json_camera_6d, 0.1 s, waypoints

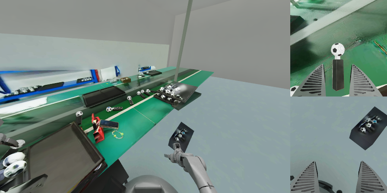R 247 548 756, -1 51 86, 100 1 1, 119. L -863 308 498, -43 65 63, 86 7 51, 75. Base. Camera 621, 0 -87 -50
{"right": {"position": [0.247, 0.548, 0.756], "rotation": [0.003, -0.857, 0.514, 1.000, 0.009, 0.009], "gripper": 0.119}, "left": {"position": [-0.863, 0.308, 0.498], "rotation": [-0.288, -0.756, 0.588, 0.858, 0.069, 0.509], "gripper": 0.075}, "base": [0.000, 0.000, 0.000]}

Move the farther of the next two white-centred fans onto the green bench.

{"right": {"position": [0.247, 0.548, 0.756], "rotation": [0.003, -0.858, 0.514, 1.000, 0.009, 0.009], "gripper": 0.119}, "left": {"position": [-0.878, 0.350, 0.516], "rotation": [-0.274, -0.768, 0.578, 0.858, 0.077, 0.509], "gripper": 0.076}, "base": [0.000, 0.000, 0.001]}
